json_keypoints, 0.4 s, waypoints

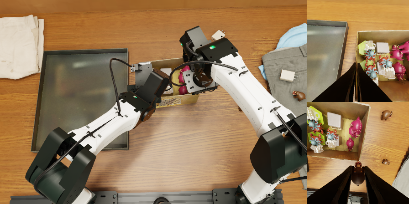R 338 -116 148, 12 -5 -99, 22 -97 7, 29. L 370 60 91, 65 5 -76, 6 -100 -1, 5. Camera 17 29 898, 34 0 -94, -2 -100 -1
{"right": {"points": [323.4, -110.4, 266.8, 332.2, -92.4, 146.0, 343.1, -140.1, 149.6]}, "left": {"points": [291.4, 54.2, 181.4, 370.5, 47.4, 90.5, 369.0, 72.3, 90.8]}}

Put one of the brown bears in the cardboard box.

{"right": {"points": [372.4, -64.3, 252.3, 378.9, -71.6, 132.3, 380.1, -91.9, 135.3]}, "left": {"points": [291.4, 54.0, 181.4, 370.3, 49.6, 90.5, 369.1, 69.6, 90.7]}}
